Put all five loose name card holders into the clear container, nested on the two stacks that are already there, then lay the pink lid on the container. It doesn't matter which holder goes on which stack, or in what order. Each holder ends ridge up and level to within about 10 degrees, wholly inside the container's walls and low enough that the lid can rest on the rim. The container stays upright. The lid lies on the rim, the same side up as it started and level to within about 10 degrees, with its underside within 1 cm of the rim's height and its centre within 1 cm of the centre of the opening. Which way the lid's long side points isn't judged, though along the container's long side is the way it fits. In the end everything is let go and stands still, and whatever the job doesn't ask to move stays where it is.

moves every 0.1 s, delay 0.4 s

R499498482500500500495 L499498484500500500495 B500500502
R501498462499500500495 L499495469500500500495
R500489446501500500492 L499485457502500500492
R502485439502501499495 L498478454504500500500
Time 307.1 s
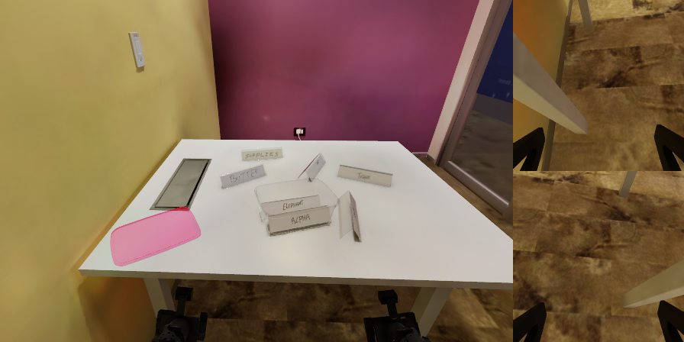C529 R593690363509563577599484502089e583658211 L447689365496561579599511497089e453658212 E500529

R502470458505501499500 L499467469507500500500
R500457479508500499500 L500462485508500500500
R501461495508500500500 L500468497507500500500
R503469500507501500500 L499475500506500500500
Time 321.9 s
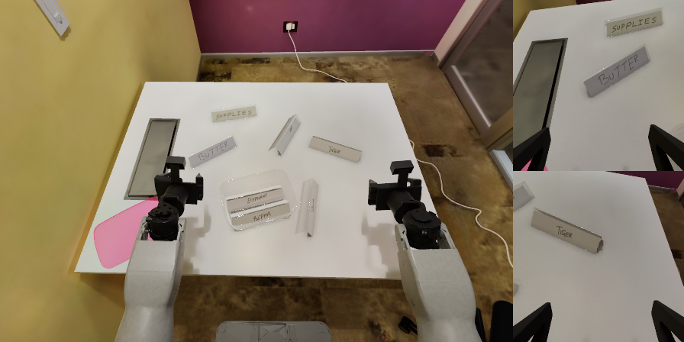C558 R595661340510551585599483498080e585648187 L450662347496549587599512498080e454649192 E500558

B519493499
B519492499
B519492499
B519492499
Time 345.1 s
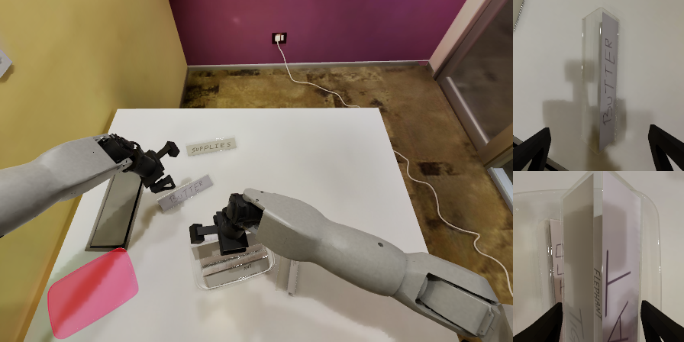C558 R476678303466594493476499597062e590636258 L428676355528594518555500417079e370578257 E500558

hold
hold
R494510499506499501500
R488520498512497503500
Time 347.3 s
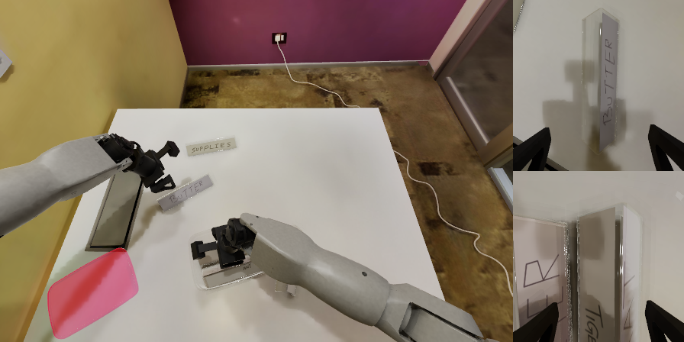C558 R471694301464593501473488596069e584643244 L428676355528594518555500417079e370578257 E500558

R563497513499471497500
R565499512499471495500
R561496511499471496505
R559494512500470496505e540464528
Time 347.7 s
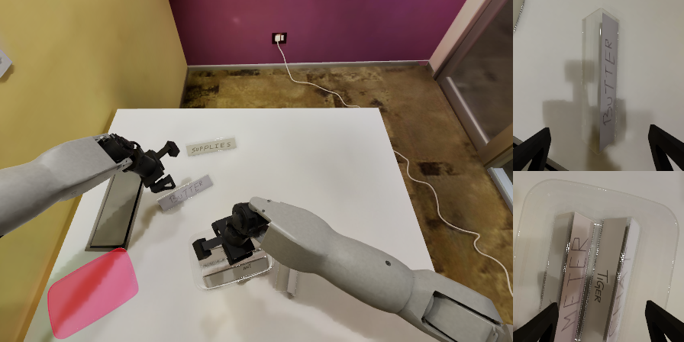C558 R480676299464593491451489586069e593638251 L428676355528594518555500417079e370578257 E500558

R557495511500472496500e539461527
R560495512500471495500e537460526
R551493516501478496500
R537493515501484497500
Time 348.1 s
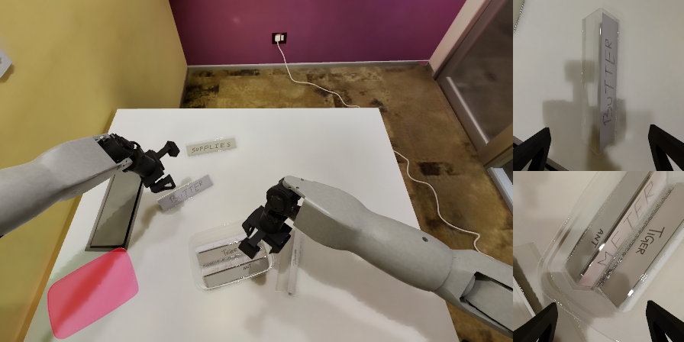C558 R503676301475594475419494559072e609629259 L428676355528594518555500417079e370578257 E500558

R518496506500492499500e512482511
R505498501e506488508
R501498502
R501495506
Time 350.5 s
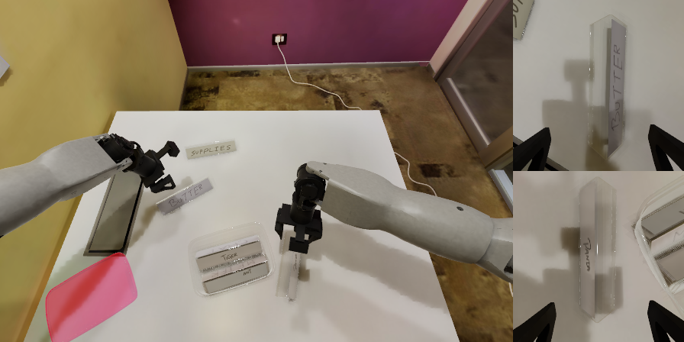C559 R530680299493594466402500521073e628619263 L432681350528594518556500417079e374583251 E500558

R510548463
R507547468497500499500e504507486
R501537489e498504495
R500529503
R498520506
R497516498
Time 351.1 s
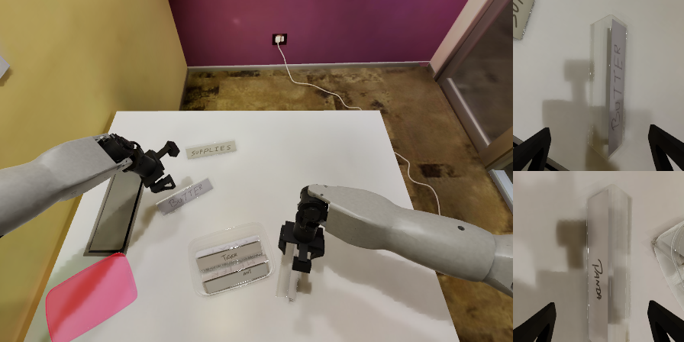C558 R524695289494594465402501521073e621619261 L423679353528594519556500417079e366581254 E500558

R502508495
R507504493
R514502493
R521501494
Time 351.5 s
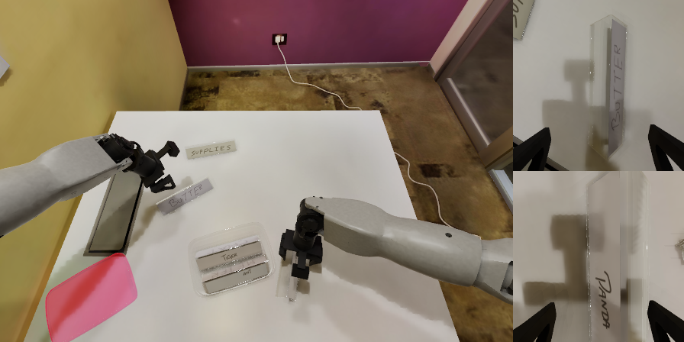C558 R525703293493594468403500522073e621621260 L423679353528594519556500417079e366581254 E500558

R518501494
R514501495
R499503492
R488505489
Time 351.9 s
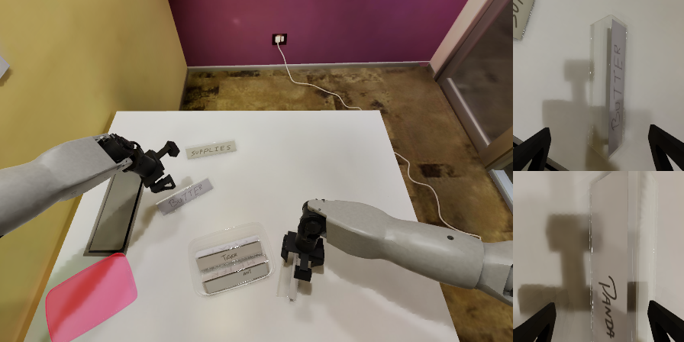C558 R527704292492594468402500522074e622621259 L423679353528594519556500417079e366581254 E500558

R483509488
R481511487
R487511491
R494510495
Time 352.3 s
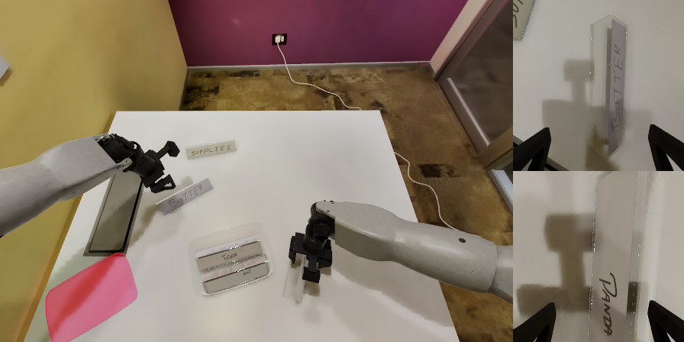C558 R532705291493594468403500522074e625619257 L423679353528594519556500417079e366581254 E500558

R497508497
R498507498
R498506498
R497505497
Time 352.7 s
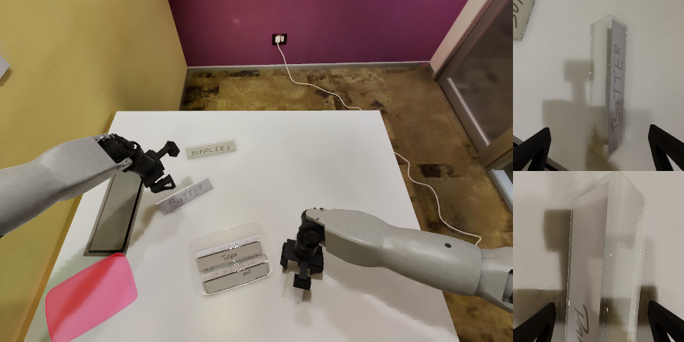C558 R526708287493594467402500521074e621622257 L423679353528594519556500417079e366581254 E500558

R497506496
R497506497
R497506497500500502495
R497505497500500502495
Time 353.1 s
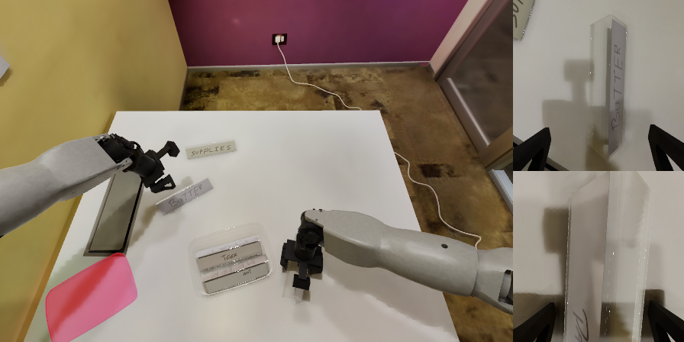C558 R526710288494594468402501522074e620623257 L423679353528594519556500417079e366581254 E500558

R497505497500500502492
R496505497500500502492
R495504497500500502492
R494504498500501503492
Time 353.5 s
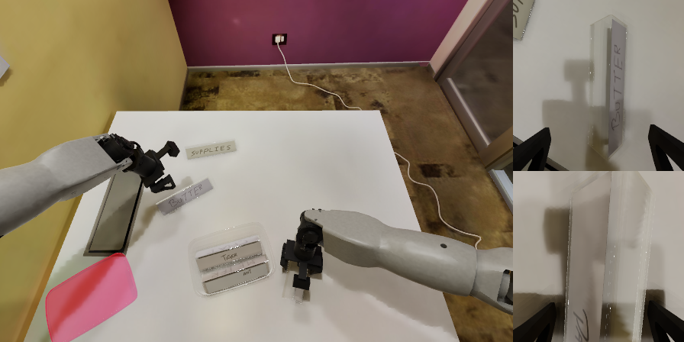C558 R527710288494594467402501521072e620623257 L423679353528594519556500417079e366581254 E500558

R493504498501501503492
R493504498501501503495
R493504498501500503495
R493504498501500503506
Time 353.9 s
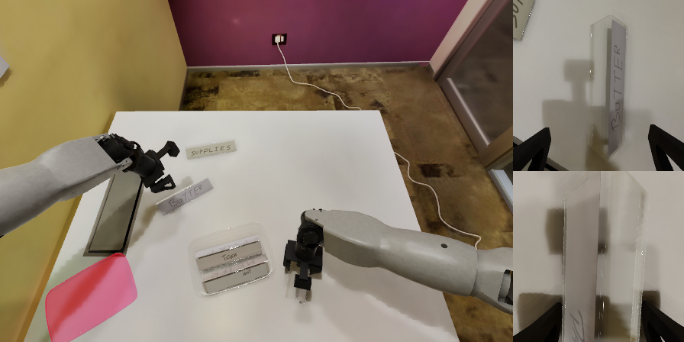C559 R536712284495594467402503521063e629625253 L432681350528594518556500417079e374583251 E500558

R493504498
R493505498
R493504498
R493504498
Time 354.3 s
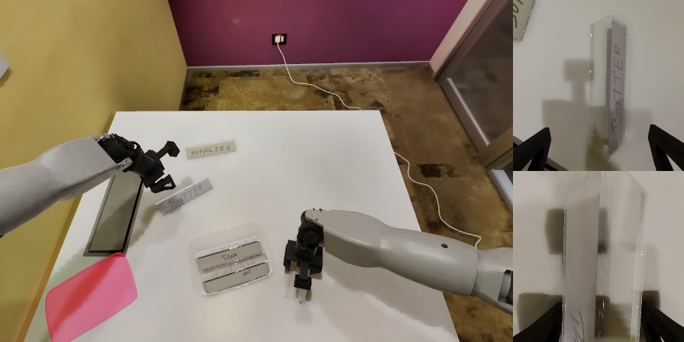C559 R536712284495594467402502521062e629625253 L432681350528594518556500417079e374583251 E500558

R493504498
R493504498
R493504498
R493499498
R493494498
R497478498
R503464499
R507447499
R510437507501502500500
R489440508501511501500
R469451506501519501500
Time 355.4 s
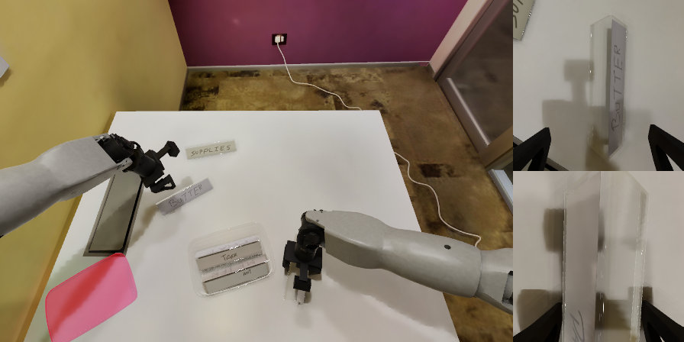C559 R535709282493594467402500521062e631624253 L432681350528594518556500417079e374583251 E500558

R447473500500524501500
R436489496499526502500
R431499493499527502500e459525505
R433501494499527502500e457526502
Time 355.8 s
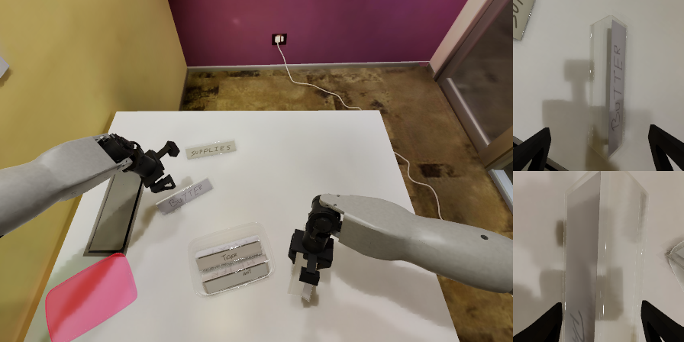C559 R534685286489595470407501537062e634620255 L432681350528594518556500417079e374583251 E500558

R436501499500528501500
R434500499500528501500
R437500496499526501500
R440499494499523502500
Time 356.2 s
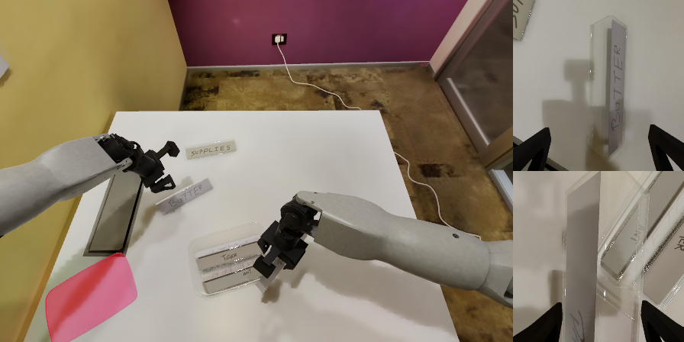C559 R510682285477594476428500570062e622627256 L432681350528594518556500417079e374583251 E500558

R454499496499518502500
R465499496499513502500e465520479
R481499497499507501500e479513483
R492501496
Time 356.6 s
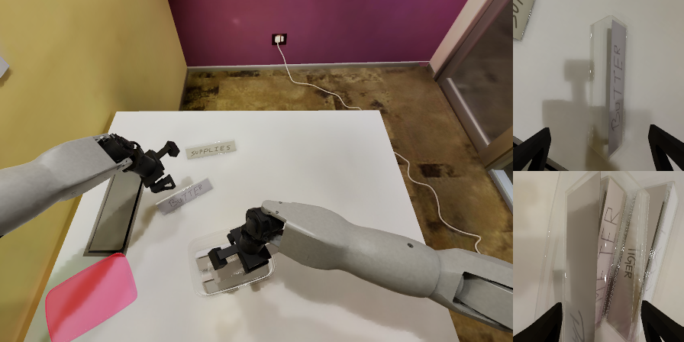C559 R490683287470595486457500590062e607636255 L432681350528594518556500417079e374583251 E500558

R498501493
R499499498
hold
hold
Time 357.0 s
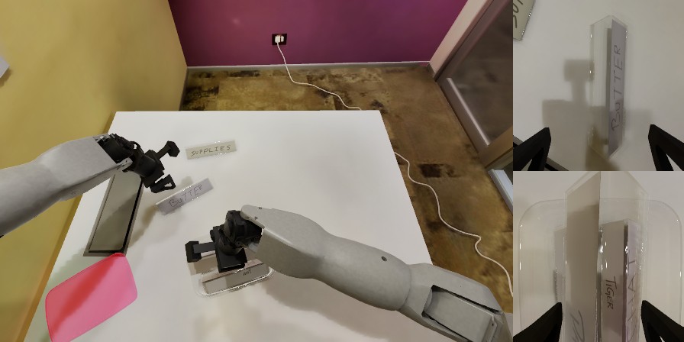C559 R478683286467594491472499596062e596642249 L432681350528594518556500417079e374583251 E500558

hold
R507506496495498499500 L508516502501501500500
R513514491490496497500 L515533504501502500500
R514523492490496497500 L524547505
R512527496494498497500e497506486 L531554500498503500500
R506528496497499499500e493509479 L528548500499503500500
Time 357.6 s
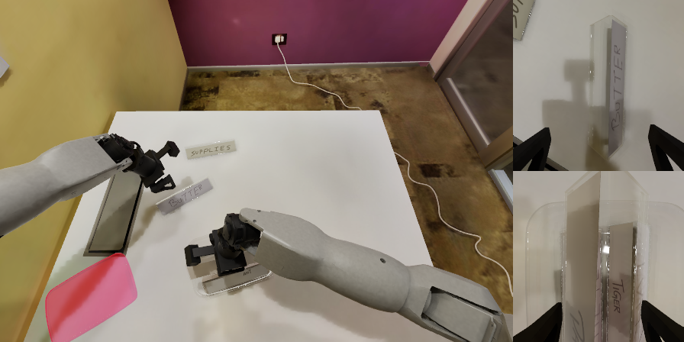C559 R478683286467594489472501596062e596643249 L432681351528594519555500417079e375584252 E500558

R501530492 L522541502
R497524487 L513532501
R498516491 L506526500e514518503
R499508497 L503520497e510514500
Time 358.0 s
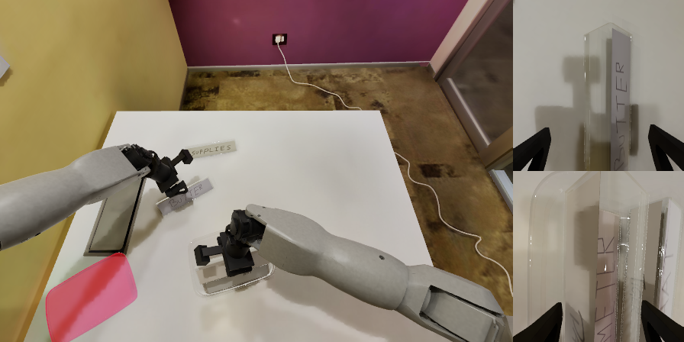C558 R475689289471593479469512594062e588641251 L431695356529594519554501416079e373589260 E500558

R498504499e492504489 L501517496
R497501499500499500514e491505488 L501512495
R496501497500499500507 L501508497
R496501492 L501507497
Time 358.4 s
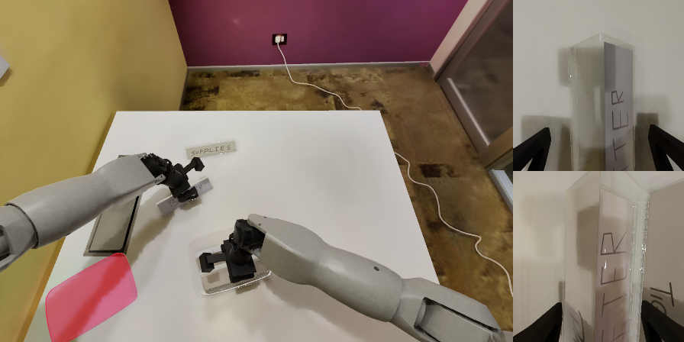C558 R476699285472593476468514594062e586644246 L435706358529594520553502415079e380597264 E500558

R499500496 L501508497
L501507496
Re495503490 L501506496
Re494504489 L501504497499501500495
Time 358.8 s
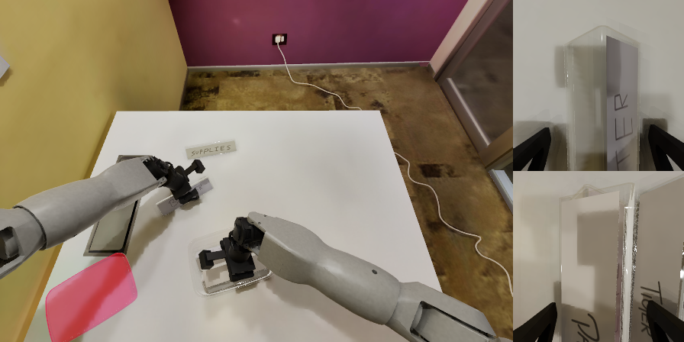C558 R475698287471593477468513594071e584645243 L435709358529594520553501415079e382599264 E500558

R497500496 L500503497499500500495
R498499498 L501502497499500501492
R500498502 L501502496499500501492
R501498502 L502502496499500500492
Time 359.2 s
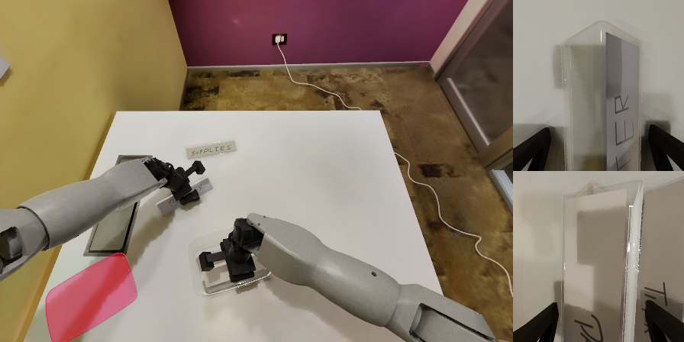C558 R476699287471593477468513594070e583645242 L435710358529594519553501415078e382599264 E500558

Re497501494 L501502497500501500492
Re497501495 L501502497500501500492
L501501497499500500492
L501501497499500500492
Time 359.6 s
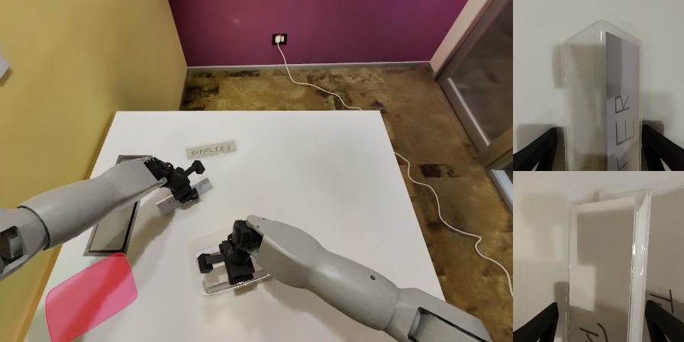C558 R475699285471593477467514593070e582646241 L435710358529594519553501415067e382600264 E500558

L501501497500500500495
L501501497500500500495
L500501498499500500506
L499501498
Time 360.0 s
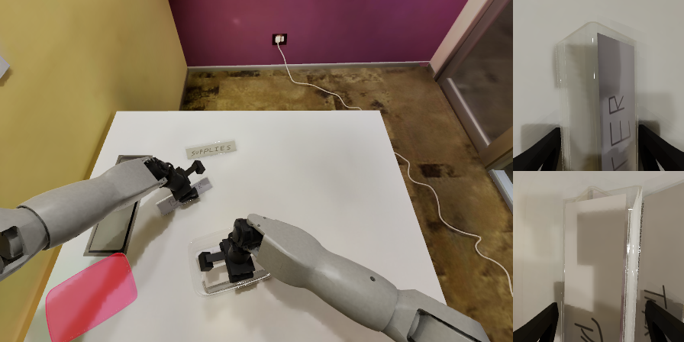C558 R475699286471593477468513594070e582646240 L435710358529594519553501415062e382600264 E500558

L501501498
L501500498
L501500498
hold
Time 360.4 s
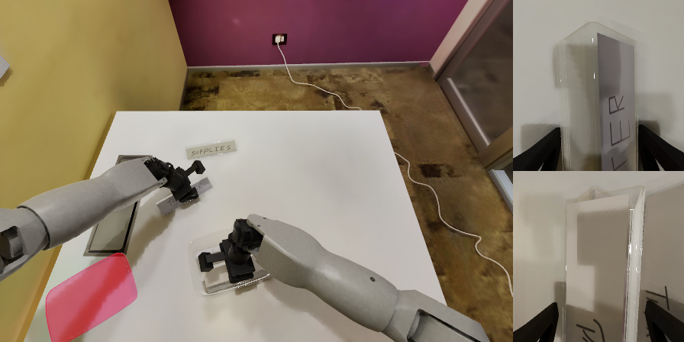C558 R475699286471593477468513594070e582646240 L435710358529594519553501415062e382599264 E500558

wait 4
R499497500 L500496498
R499496500 L500490499
R499477502 L499475499
R500458504 L498460501
R511446511501501502500e516491515 L494440507
R524445520503502502500e526487517 L491426514503499500500
R548465525503503502500 L503430502504501500500
R563482525502502502500 L515440487504503500500e479478482
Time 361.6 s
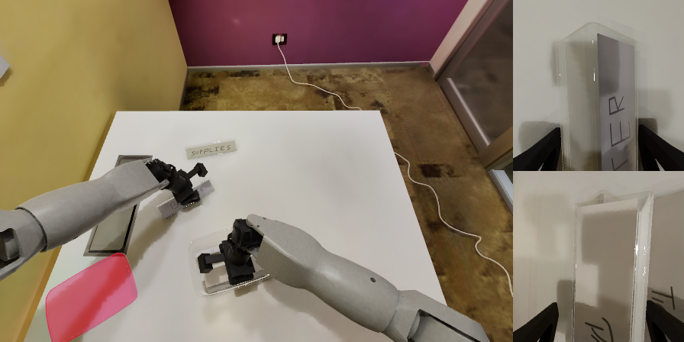C558 R474693283472592474467516593070e584646241 L438707352529595515552498414062e379597263 E500558

R571492525502502502500 L529464467502506499500
R571496519e559478492 L534485455500507499500
R568495517500501502500e557475494 L535496451500507500500
R568491520501501503500 L536495453501507500500
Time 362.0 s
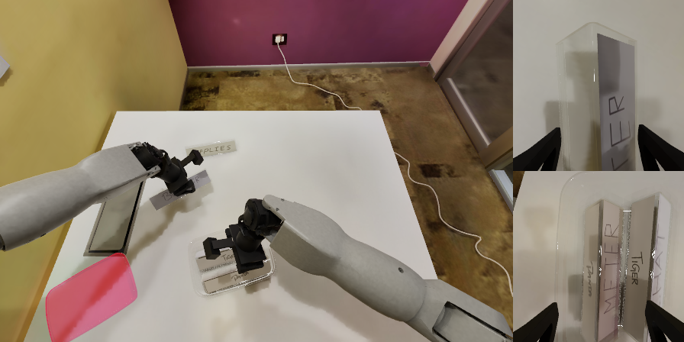C558 R487675293466592479468510594070e595641244 L440683352529594518551501414062e372589259 E500558

R572488527503502502500 L536493456501507500500
R572491524502502501500 L534493457501506500500
R567493518500501502510e547467491 L535494457501507500500
R566493517500501502510e545465491 L536495456501507500500
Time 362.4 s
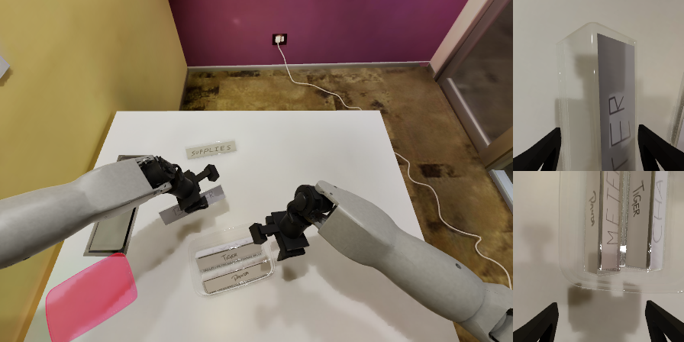C558 R513673299462590479468509594069e614634240 L456682331531594513541499409062e369588253 E500558

R570490522501502502507 L534495462501506500500
R574489527502503501500 L534494466501506499500
R570491523501502502500 L525494477502505499500
R566493519501502502500 L517494486502503499500
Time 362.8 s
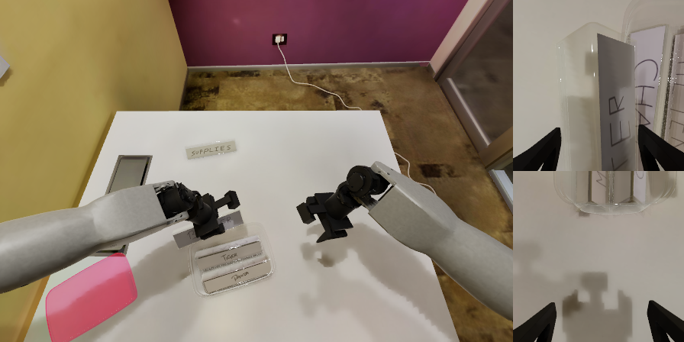C558 R534669307459589481468505595075e629626237 L468682314531594511533500406062e369591251 E500558

R564494517500502502500 L506494498
R563493518500502502500e524470495 L500494505e500492507
R550493515e519475499 L498494509e499490508
R537493513501501500500 L499491512
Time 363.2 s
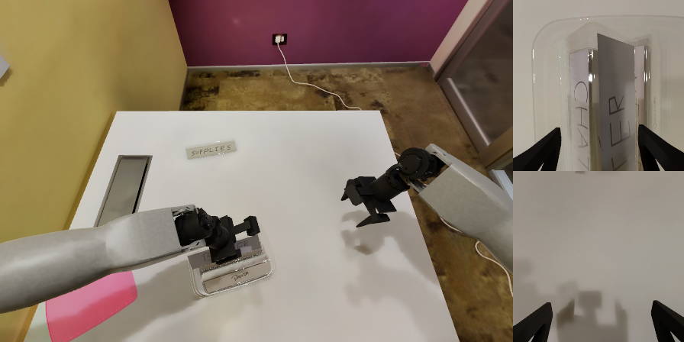C558 R561664317455588485470501595079e642614233 L480683299533594508525499403062e371594250 E500558

R516493508 L499489517504499500500
R502495503 L499491513
R500497501 L498496506
R500497501 L499497503
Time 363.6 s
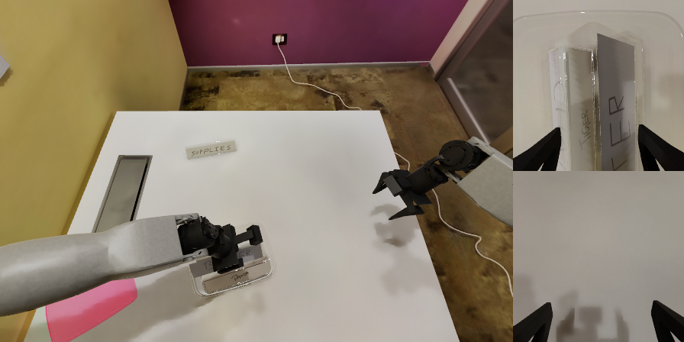C558 R583664322453587485472501596079e650606231 L481684295532594506525497403062e371594251 E500558

R499497501 L499498502
R500497501 L499498502
R500497501 L499499501
R500498501
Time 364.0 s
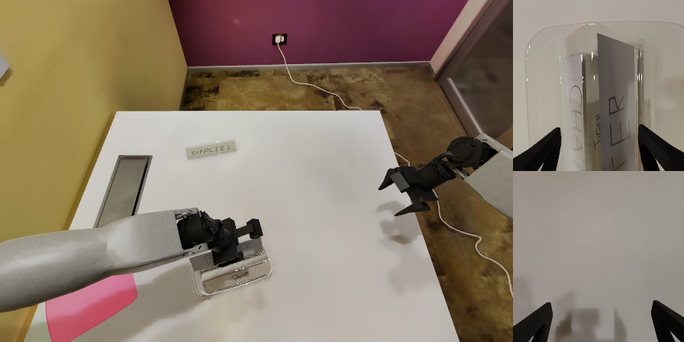C558 R585663324452587486472500596079e651605231 L481682299533594509525500403062e371594251 E500558

hold
hold
hold
L501513503506501502500
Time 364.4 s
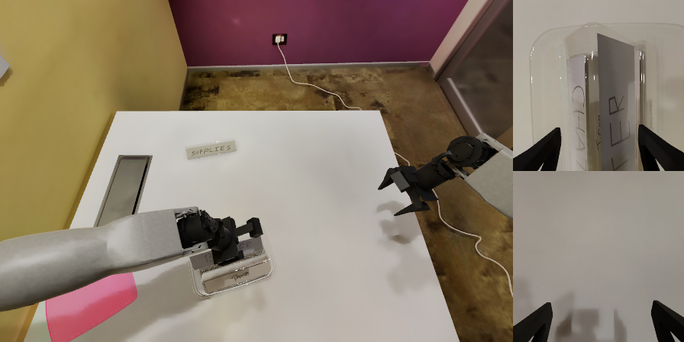C558 R585663324452587486472500596079e651605231 L481682299533594509525501403062e371594251 E500558

L502527506513502504500
L503538502509502503500
L506543493
L503530498
L501517502
L503507500e504508495
L502505499e503507494
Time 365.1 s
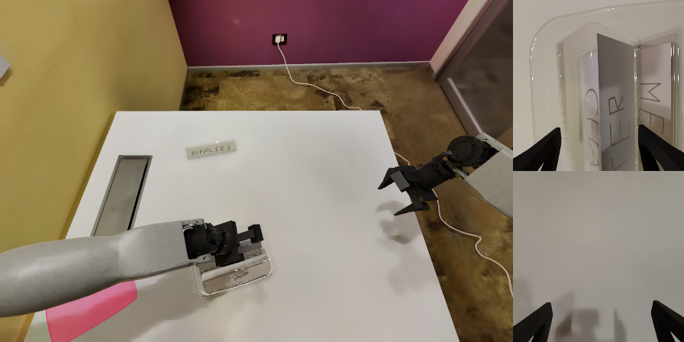C558 R585663324452587486472500596079e651605231 L481692302529593521524514404062e373597251 E500558

L503505495499500500514
L502504494499501500508
L502500497
L502497498
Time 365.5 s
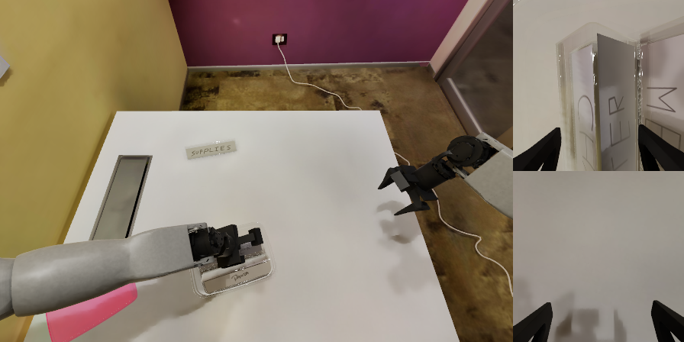C558 R585663324452587486472500596079e651605231 L481699304529593521524515404062e375601251 E500558

L502478497
L501461496
L497448508
L490447523502499501500
